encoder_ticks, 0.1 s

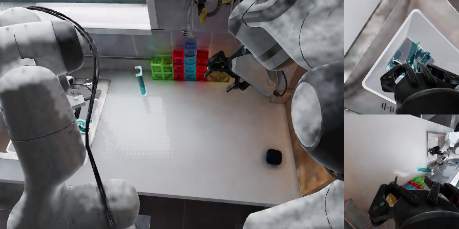R joints 9 -2 -1 -139 48 131 -17, 470 -52 401, 0 57 -82, 18 81 56, 88. L joints 18 37 14 -121 -5 143 -2, 406 521 157, -27 -2 -96, -56 82 14, 25. Camera -106 -12 1117, 53 11 -84, 10 -99 -6
2148,2029,2041,470,2592,3541,1851,88,2254,2469,2212,670,1994,3676,2024,25

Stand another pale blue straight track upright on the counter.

2148,2029,2041,470,2592,3541,1851,88,2259,2522,2219,704,2036,3676,2083,26
